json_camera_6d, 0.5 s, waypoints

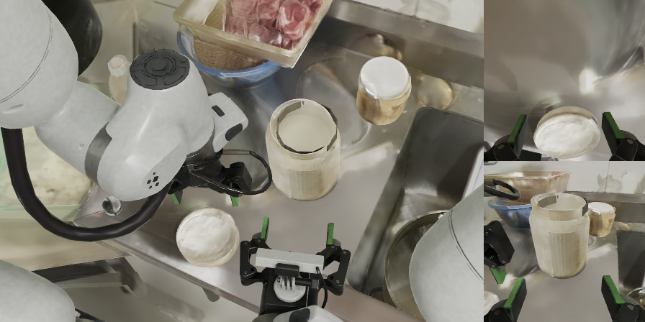R 84 92 862, 16 -74 65, 98 7 -17, 91. L -56 64 959, 11 50 86, 99 4 -14, 91. Camera 891, -11 -50 -86
{"right": {"position": [0.084, 0.092, 0.862], "rotation": [-0.082, -0.669, -0.738, 0.983, 0.066, -0.170], "gripper": 0.091}, "left": {"position": [-0.056, 0.064, 0.959], "rotation": [0.101, -0.867, 0.488, 0.989, 0.035, -0.142], "gripper": 0.091}}

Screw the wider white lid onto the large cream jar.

{"right": {"position": [0.084, 0.092, 0.862], "rotation": [-0.083, -0.669, -0.739, 0.983, 0.066, -0.170], "gripper": 0.091}, "left": {"position": [-0.052, 0.082, 0.987], "rotation": [0.100, -0.866, 0.489, 0.989, 0.034, -0.143], "gripper": 0.091}}
